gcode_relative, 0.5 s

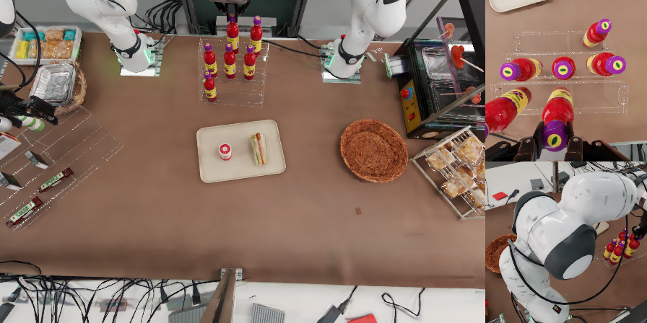R 59 -550 333, -1 1 -100, -6 -100 0, 29. Camera 878 -488 1042, -32 0 -95, -4 100 1

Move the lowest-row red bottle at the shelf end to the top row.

G91 G1 X0.3 Y0.4 Z-2.8 A0.1 B-0.1 C0.3 S61.5
